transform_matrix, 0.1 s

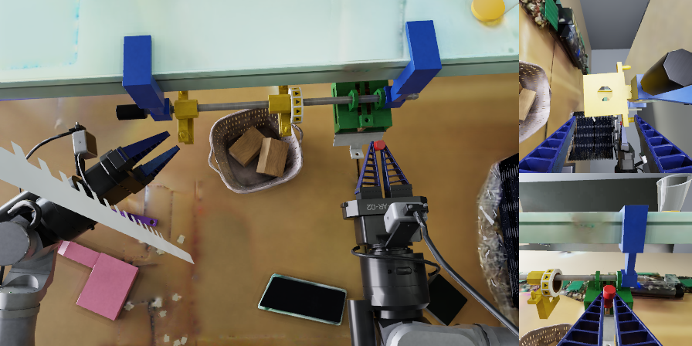R 434 -180 355, 100 6 7, 6 -100 0, 14. L 464 160 285, 64 -77 0, 0 0 100, 76. Camera 253 2 924, 24 0 -97, 0 -100 0
right matrix: -0.073 0.061 0.995 0.434 0.000 -0.998 0.062 -0.180 0.997 0.004 0.073 0.355; gripper: 0.014
left matrix: 0.771 -0.002 0.637 0.464 0.637 0.004 -0.771 0.160 -0.001 1.000 0.004 0.285; gripper: 0.076

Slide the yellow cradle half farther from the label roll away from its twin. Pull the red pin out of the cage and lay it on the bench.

right matrix: -0.073 0.062 0.995 0.434 0.001 -0.998 0.062 -0.180 0.997 0.005 0.073 0.354; gripper: 0.000
left matrix: 0.771 -0.003 0.637 0.458 0.637 -0.001 -0.771 0.168 0.003 1.000 0.001 0.285
